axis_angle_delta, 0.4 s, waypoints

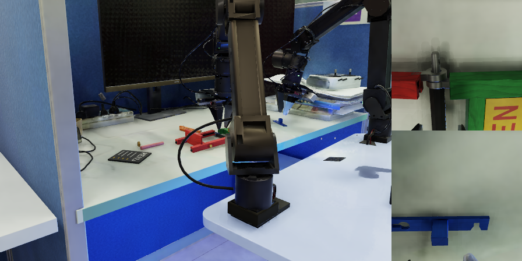R 305 -265 52, 11 23 -97, -87 49 2, 31. L 318 33 46, 8 -1 -100, -18 -98 0, 22. Camera -294 702 267, 71 -65 -26, -68 -74 0

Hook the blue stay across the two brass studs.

right position: 0.4 0.3 -2.7; rotation: -0.42 -0.71 0.56 0.8; gripper: 3.0
left rotation: -0.82 -0.57 -0.02 0.1; gripper: 2.2
